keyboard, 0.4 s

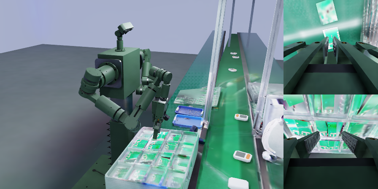R 83 715 1303, -15 99 4, -28 0 -96, 64. L 109 846 1637, 0 100 0, -52 0 -85, 12. Base. Head 0 51. Camera 901, 0 34 94, 100 0 0

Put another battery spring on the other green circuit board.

R> x1 L> d8 r10 w6 q2 z2
